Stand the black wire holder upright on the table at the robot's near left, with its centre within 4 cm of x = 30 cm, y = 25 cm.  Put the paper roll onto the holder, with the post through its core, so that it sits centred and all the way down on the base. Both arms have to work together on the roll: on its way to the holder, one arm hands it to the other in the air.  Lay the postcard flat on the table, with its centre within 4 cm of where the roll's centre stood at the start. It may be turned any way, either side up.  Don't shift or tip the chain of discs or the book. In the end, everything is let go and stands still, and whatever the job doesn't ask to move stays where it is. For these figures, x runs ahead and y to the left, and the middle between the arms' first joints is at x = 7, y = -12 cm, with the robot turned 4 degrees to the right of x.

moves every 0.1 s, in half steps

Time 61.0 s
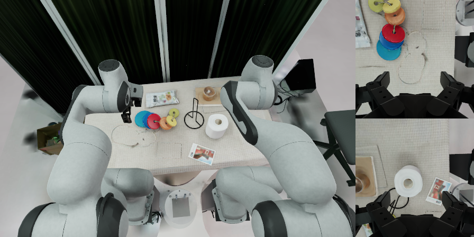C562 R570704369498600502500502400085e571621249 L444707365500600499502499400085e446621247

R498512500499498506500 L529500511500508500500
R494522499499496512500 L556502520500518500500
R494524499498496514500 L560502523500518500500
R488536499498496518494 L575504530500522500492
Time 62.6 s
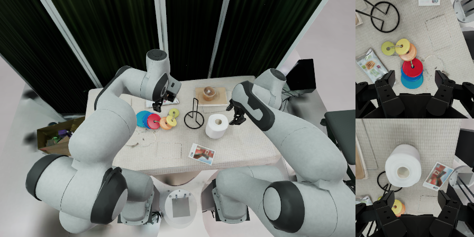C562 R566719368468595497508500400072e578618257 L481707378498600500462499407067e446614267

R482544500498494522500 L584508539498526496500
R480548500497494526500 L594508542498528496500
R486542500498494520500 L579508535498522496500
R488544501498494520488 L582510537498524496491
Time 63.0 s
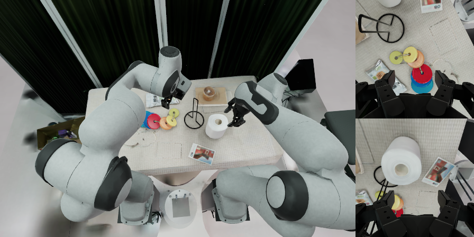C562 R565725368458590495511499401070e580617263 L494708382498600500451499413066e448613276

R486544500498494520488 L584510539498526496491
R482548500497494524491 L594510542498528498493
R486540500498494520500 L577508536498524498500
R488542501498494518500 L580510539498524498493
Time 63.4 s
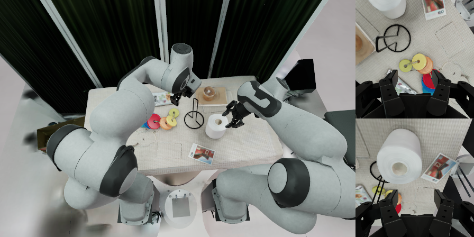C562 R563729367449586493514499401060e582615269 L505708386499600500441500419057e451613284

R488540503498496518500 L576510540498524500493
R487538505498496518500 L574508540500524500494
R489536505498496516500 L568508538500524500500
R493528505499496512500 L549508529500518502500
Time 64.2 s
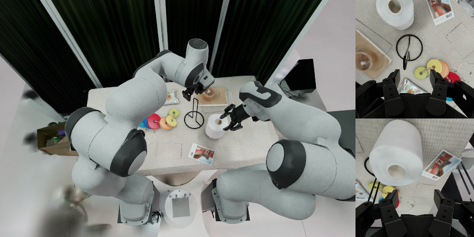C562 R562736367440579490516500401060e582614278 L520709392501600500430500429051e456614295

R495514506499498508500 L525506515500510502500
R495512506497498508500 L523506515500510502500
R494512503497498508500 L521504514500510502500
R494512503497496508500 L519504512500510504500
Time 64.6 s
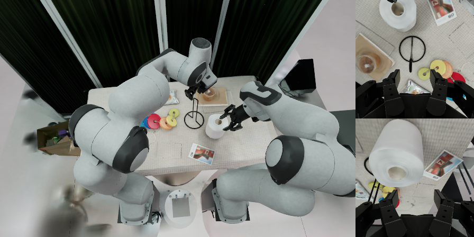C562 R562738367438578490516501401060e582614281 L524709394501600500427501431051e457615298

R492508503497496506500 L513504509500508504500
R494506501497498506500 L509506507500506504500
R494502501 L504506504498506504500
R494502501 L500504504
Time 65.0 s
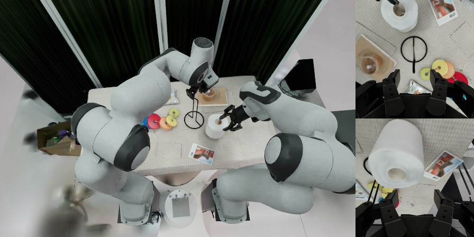C562 R561738367438578490517501401060e582614282 L525709395501600500426501432051e458615299

R494500501 L500504504
R494502501 L498504502
R496502502
hold
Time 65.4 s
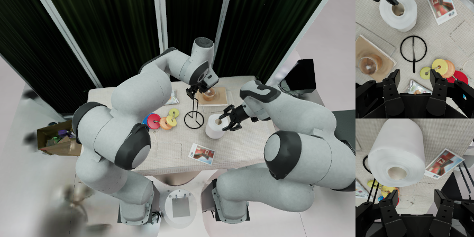C562 R561738367436576489517500401060e582614284 L525709395500600500425500434051e458616300

hold
hold
hold
hold
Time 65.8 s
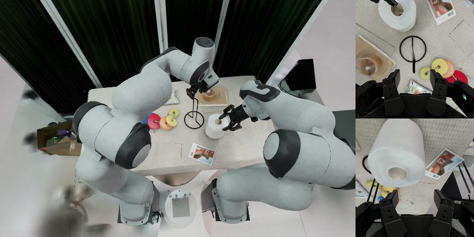C562 R561739367436576489517500402060e582614285 L525709395499600499425499434051e458616301

hold
R500520500 L500524502
R500542500 L499548506
R500558500 L501566506
R504570500 L501576506
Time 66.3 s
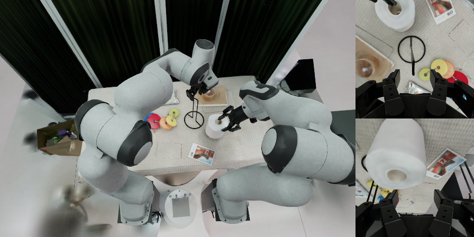C562 R560742367434575489517501402060e581614289 L525714395498600497425497434051e459617303

R506572501 L503578506504498496500
R508568501501500494500 L502574504506498497500
R508556503501500494500 L502552502506498497500
R508546505501500494500 L502530502506496497500
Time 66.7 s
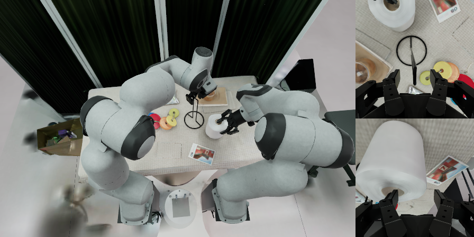C562 R560749367434575488518500402060e579614297 L525723396498600497424496435051e460618307

R509530507503500494500 L502514502506496497500
R509520507503500494500 L502504502506496497500
R507512507503500494500 L502504502506496497500
R508510505503500494500 L502504502506496497500
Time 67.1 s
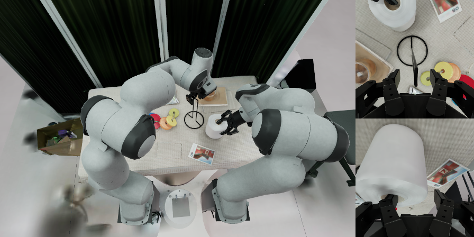C562 R560752367435575488518500402060e578615300 L525725396499600498424497435051e460618307

R506508505503502494460 L500504500506496497460
R506510503503502494460 L496502496504496498460
R504508500500502496460 L494500495502498500460
R502506498500500496460 L494496495502498500461
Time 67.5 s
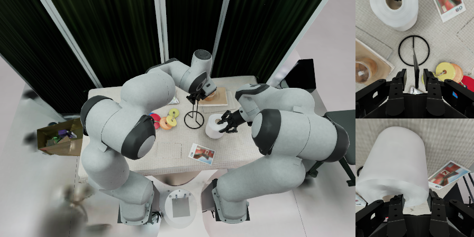C562 R561752368436576489518501402033e578615300 L526726396500600499425499434025e460618307

R500506496500500498464 L496494498502500500470
R500506496500500498470 L498494498502500500480
R500506496500500498470 L498496498500500500489
R500506496500500498470
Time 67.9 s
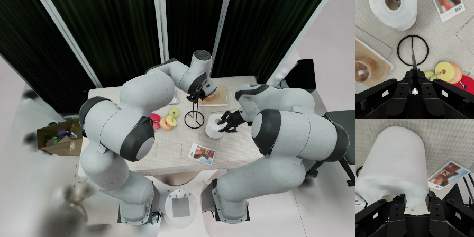C562 R561752368436576489518501402030e578615300 L525725396500600500425500434004e460617306

R500506496
R500504496
R502504496
R502504496
R500504496
R500504496
R500478496 L502474502
R500454496 L502450502
R500422496 L502420502
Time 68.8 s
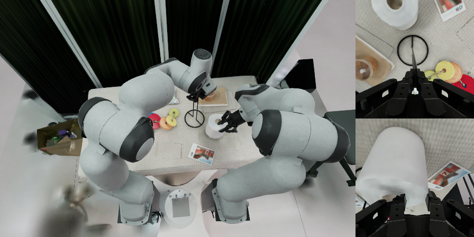C562 R561752368437577489518500402030e578614298 L525722396500600501425501434004e459617304

R500392498 L500398498
R496368498 L501386494
R495352493 L501382492
R497358490 L503396490494500499496
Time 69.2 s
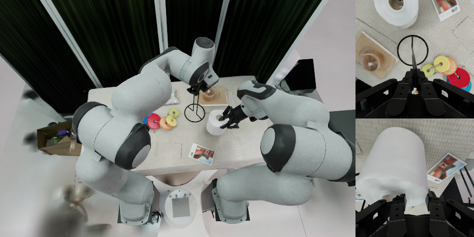C562 R560740369438578489518501402030e581614287 L525707397499600503425501433004e458616300

R501368488 L503408490492502499496
R503402486 L503442490492502499496
R506432485 L505470490490502497496
R506456485 L505490490490502497496
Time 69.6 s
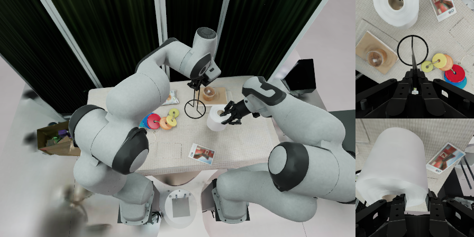C562 R560730370436577491517503402030e583614277 L525698397499600504426502433004e457615297

R506468485494498499490 L505498490490502497496
R505474487 L505498492490502499496
R503480492 L505498492490502499496
R500486496 L505498494492504499496
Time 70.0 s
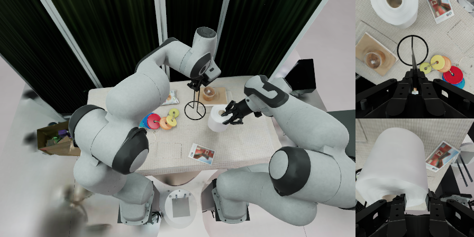C562 R561726368437577489518501402030e583615274 L524698396499600502426500433004e457615297

R498494498 L506498501494504497496
L506500505
L504502504
L502502504
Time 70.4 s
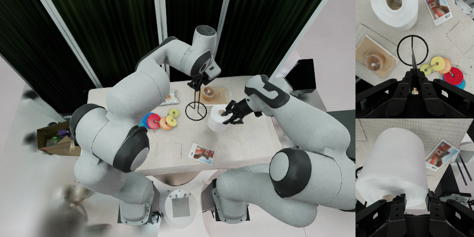C562 R561725367437577489518501402030e583615273 L525697396500600499425500434004e457615298

hold
hold
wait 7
R484498500500502500490 L472494483502490500496
R468490499 L447488470502480500496
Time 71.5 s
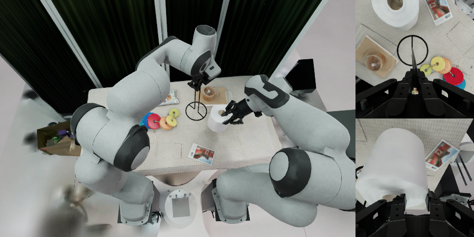C562 R560725367437577488518500402030e583615273 L525697396500600499425499433004e457615298

R466488500 L443488468502478500496
R452480501500506502490 L426484456502474502496
R444474500502508502490 L417484447502470502496
R434468501504510504490 L410484440502466500496
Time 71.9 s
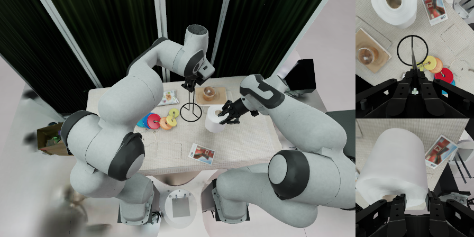C562 R555724367438577486518497402030e583615272 L516695392500600498433498426004e454614291

R444470500506508505490 L425488448504470500496
R441470502508510503490 L421492447504470500496
R439470501508510503490 L420494443504468500496
R433468503508512503490 L412496440502464500496
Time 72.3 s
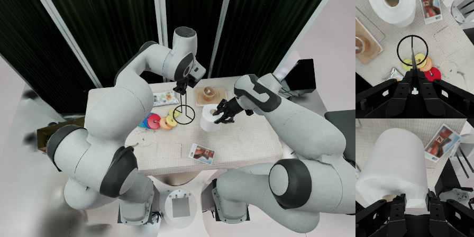C562 R548721366438578487517497402030e583615269 L505693386500600498443498418004e450613281

R443472502506510505490 L427498450504470500496
R441472502506510505490 L423500447504468500496
R439472501506512505490 L421504445504466500496
R434470501508512505490 L412506440502464500496
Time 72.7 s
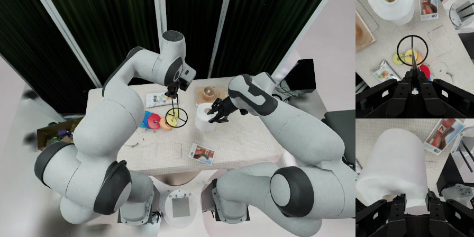C562 R540718366438578488515497401030e583616266 L495692380499600498454498411004e447614272

R446474500508510503490 L429506450504470500496
R444472500508510503490 L425508450504470498496
R442470500506512505490 L423512447504468498496
R436466501506512505490 L414514442504464500496
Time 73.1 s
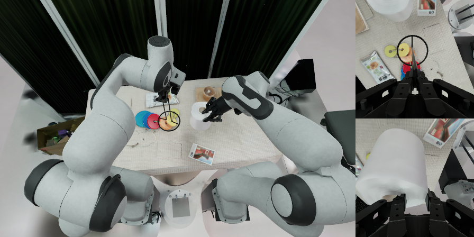C562 R534715366439578489514498401030e583617264 L486692375500600498465498407004e445615264

R446472500506510505490 L431512452504470500496
R446472500506510505490 L429512450504470500496
R441472502506512505490 L425514448504468500496
R436468501506512505490 L415516445504464500496
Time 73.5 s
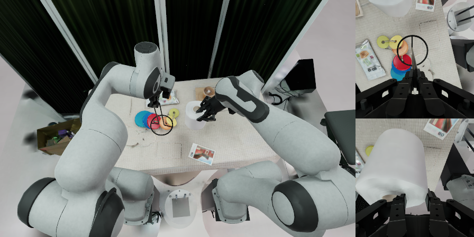C562 R526712365439578491512498401030e583617262 L476693369500600498477498403004e444618255

R447472502506510505490 L429514454504470500496
R446470500506510505490 L425514452506470501496
R443468504506512505490 L421514449506468503496
R437464503506512505490 L413516446504464502496
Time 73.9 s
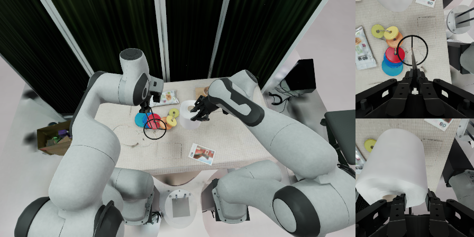C562 R519710365439579492510498400030e583618261 L466695363501600498490498400004e444621247

R447468504506510505490 L426514456504470504496
R445466506506510505490 L420514455506470505496
R443464508503510506490 L417516453505468507496
R437462507503510506490 L407518448505466507496
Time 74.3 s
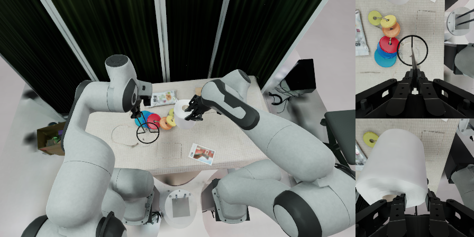C562 R511707364439579494507498400029e583618260 L454696357502600497506497400004e446626239

R447466508503510506490e493502493 L422516455505472507496
R445466508504510504490e490500495 L423516453505472507496
R441466510504510504490 L419516451503468506496
R436464511504510504490 L409516448503464506496
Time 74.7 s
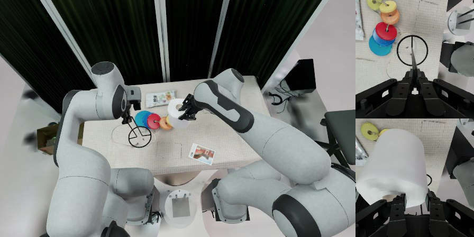C562 R503703363439579495506498400029e582618260 L444697351502600498519497402004e449630232

R448468513504510504490 L424514458504472504496
R444470512504510504490 L424516456504470504496
R440470514504510504490 L421518453503470506496
R432468513503510506490 L411520448503466506496
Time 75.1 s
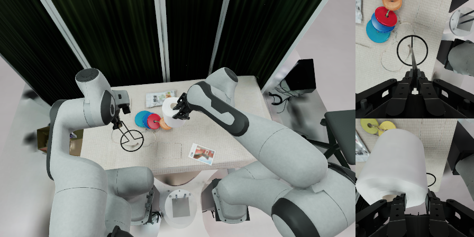C562 R497700362439579497504499400029e581618259 L435698346503600498530497405004e452633229

R442472514501508506490 L426516456503472506496
R440472514501508506490 L427518454503470506496
R438472515502510504490 L425520454503470506496
R430468515502510504490 L415524449501466506496
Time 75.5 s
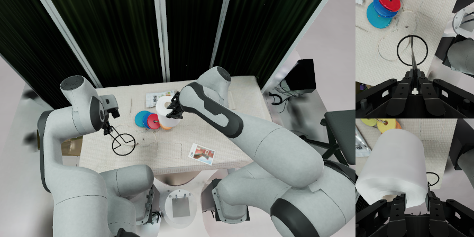C562 R490697362439579499502500400029e580617261 L424700341502600499542498409004e457637226

R440472514502508504490 L430522456501472506496
R434470513501508506490 L440542461501476506496
R428468514501510506490 L448562464501480506496
R428468514501510506490 L451570469501484506496
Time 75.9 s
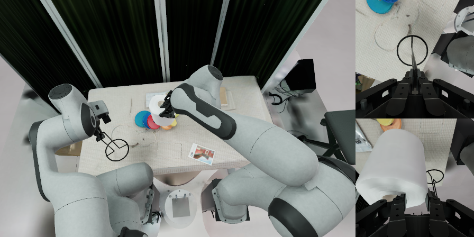C562 R481694362440580500500500400029e578616263 L415705334503600497553496415004e462638225

R416462513501510506490 L458586479505488507496
R408458512499512506490 L465596486505492507496
R422464514499510506490 L475580493505496507496
R418464513499510506490 L482570498505498507496
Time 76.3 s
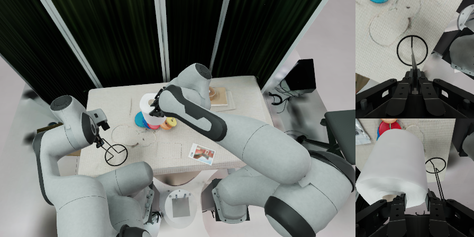C562 R471689361440580502497500400029e575615265 L411716331504600497556496418004e463639226

R416464515502510504490 L484558502505500509496
R420464515502510504490 L483554504505500509496
R424466516502510504490 L483552504505500507496e492498499
R448476518502508502490 L483542504505500507496e490498499
